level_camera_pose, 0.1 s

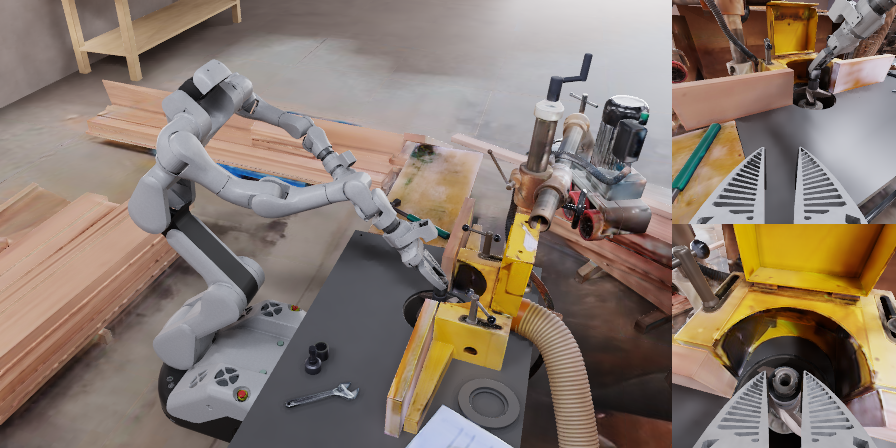R 320 1156 1387, 64 76 -9, -14 0 -99, 44. L 120 1147 1784, 60 50 -62, -72 0 -69, 41. Camera 1288, 0 56 83, 100 0 0
R580789597564576491486500401044 L530787696560550438428500431041

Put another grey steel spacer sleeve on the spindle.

R580791597564576490486499401000 L530787696560550438428500431042
